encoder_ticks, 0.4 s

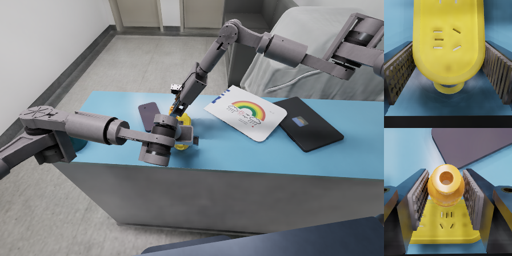R joints -21 71 43 -77 79 72 -19, 551 -2 91, 10 50 -86, 98 -20 0, 30. L joints 8 101 -17 -92 -44 97 -99, 468 -21 21, 50 -10 -86, -20 -98 -1, 58. Torso joints 51. Base. Head -8 48. Camera 58 -7 556, 66 -9 -75, -14 -99 -1
1812,2861,2533,1173,2951,2869,1834,30,2144,3197,1857,1004,1543,3148,925,58,51,0,0,2048,1957,2593

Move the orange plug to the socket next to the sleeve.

1786,2827,2532,1133,2959,2865,1837,0,2144,3197,1857,1004,1543,3148,925,17,51,0,0,2048,1957,2591
